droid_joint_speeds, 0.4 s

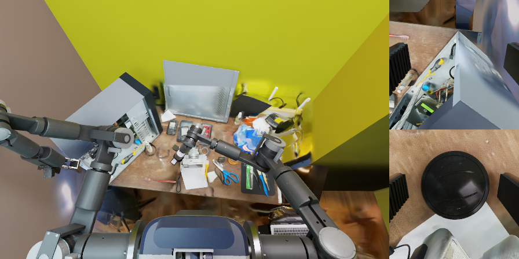R joints -27 104 17 -57 52 78 12, 462 102 21, 16 22 -96, 81 -58 0, 74. L joints -11 102 -116 -101 134 149 -60, 262 477 406, -1 -2 -100, -2 100 -2, 75. Camera 38 -2 1213, 45 1 -89, 1 -100 0

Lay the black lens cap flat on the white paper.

[-0.01, 0.00, -0.01, 0.02, -0.01, -0.02, -0.01, 0.00, 0.00, 0.00, 0.00, 0.00, 0.00, 0.00, 0.00, 0.00]
